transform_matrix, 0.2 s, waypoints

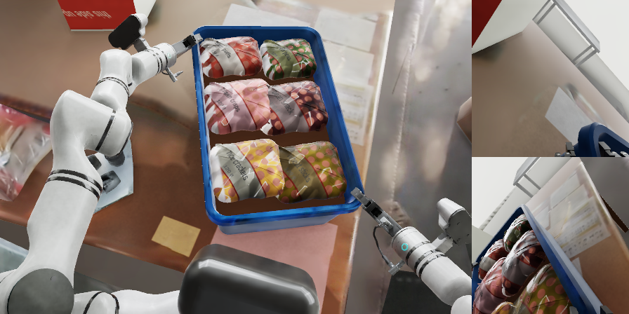R 381 -203 164, 69 49 -54, -3 -72 -69, 32. L 689 279 164, 85 -16 -51, 27 -69 67, 35. Camera 1 -2 952, 45 9 -89, 27 -96 3
right matrix: 0.725 -0.031 0.689 0.381 -0.492 -0.722 0.486 -0.203 0.483 -0.691 -0.538 0.164; gripper: 0.032
left matrix: 0.457 0.274 0.846 0.689 0.709 -0.687 -0.160 0.279 0.537 0.673 -0.508 0.164; gripper: 0.035

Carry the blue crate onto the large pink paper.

right matrix: 0.727 -0.035 0.686 0.381 -0.495 -0.719 0.488 -0.198 0.476 -0.694 -0.540 0.159; gripper: 0.030
left matrix: 0.460 0.279 0.843 0.689 0.707 -0.689 -0.159 0.275 0.536 0.669 -0.514 0.158; gripper: 0.029
